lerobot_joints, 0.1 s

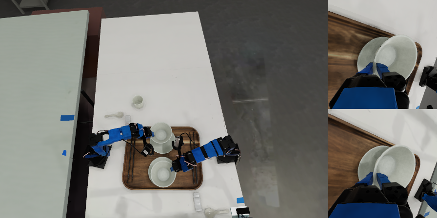R joints -15 2 9 49 3, -91 -43 93, -16 47 -87, -29 82 49, 4. L joints -30 2 8 49 2, 80 37 93, 14 -48 -87, 24 -83 50, 4. Camera -197 -26 912, 46 1 -89, -2 -100 -2
{"right_j1.pos": -14.9, "right_j2.pos": 2.2, "right_j3.pos": 9.4, "right_j4.pos": 49.2, "right_j5.pos": 3.2, "right_grip.pos": 3, "left_j1.pos": -29.8, "left_j2.pos": 2.4, "left_j3.pos": 8.5, "left_j4.pos": 49.1, "left_j5.pos": 2.1, "left_grip.pos": 3}

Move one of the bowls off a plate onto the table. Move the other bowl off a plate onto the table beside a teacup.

{"right_j1.pos": -27.2, "right_j2.pos": 3.5, "right_j3.pos": 8.6, "right_j4.pos": 48.7, "right_j5.pos": 3.1, "right_grip.pos": 0, "left_j1.pos": -42.1, "left_j2.pos": 0.4, "left_j3.pos": 12.3, "left_j4.pos": 47.8, "left_j5.pos": 1.8, "left_grip.pos": 0}
